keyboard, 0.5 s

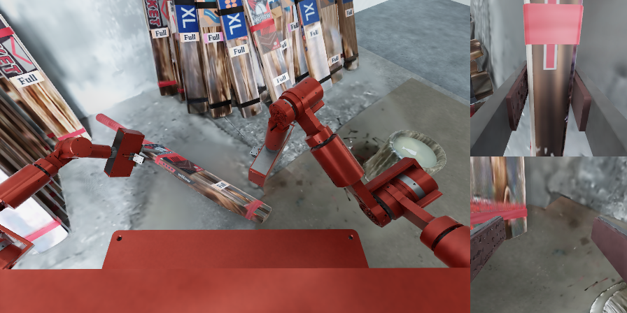R 93 587 369, 2 98 19, 51 -18 84, 75. L -312 705 517, 52 73 45, -42 68 -61, 28. Base. Camera 787, 0 81 59, 100 0 0

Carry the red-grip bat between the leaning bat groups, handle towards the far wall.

L> a22 f12 w4 i8 e1 l5 x28
